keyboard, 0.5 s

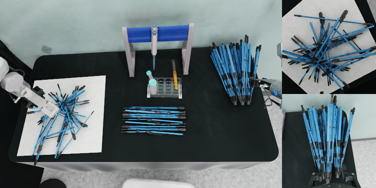R 397 694 366, 4 77 64, 100 2 -9, 40. L -493 695 314, -17 98 11, -53 0 -85, 37. Camera 876, -8 90 42, 100 9 0

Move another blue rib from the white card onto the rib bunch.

R> x1 L> d20 f27 s6 i1 e12 l7
